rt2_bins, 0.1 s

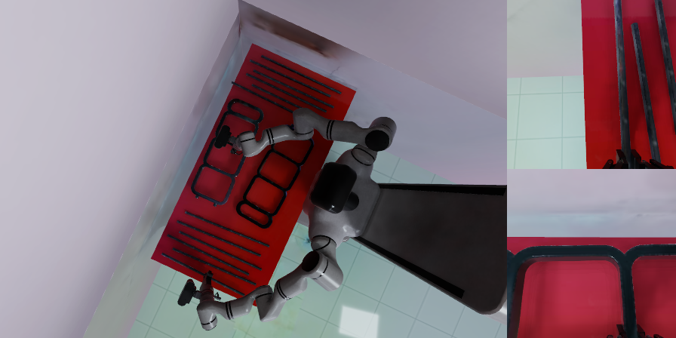R 454 -47 35, 24 1 -97, 2 -100 -1, 15. L 315 567 39, 21 0 -98, -3 -100 0, 11. Camera 302 68 1326, 2 -4 -100, -91 -42 0

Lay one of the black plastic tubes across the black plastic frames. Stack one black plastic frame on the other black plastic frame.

0 123 127 138 127 127 136 255 129 128 150 128 127 128 255
